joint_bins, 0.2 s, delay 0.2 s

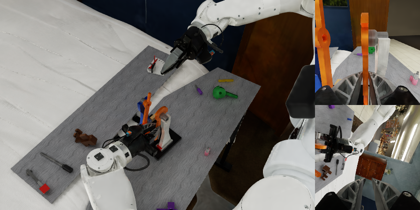R joints 39 -32 -48 -103 -25 -40 -27, 427 -43 480, 12 96 -26, -26 29 92, 18. L joints 37 -46 -17 -74 -57 -13 -67, 410 17 258, -17 -96 -21, -98 17 -1, 8. Camera 108 450 1038, 36 -52 -78, -82 -57 0

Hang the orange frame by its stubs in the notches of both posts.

128 128 128 128 128 128 128 56 128 128 128 128 128 128 128 0
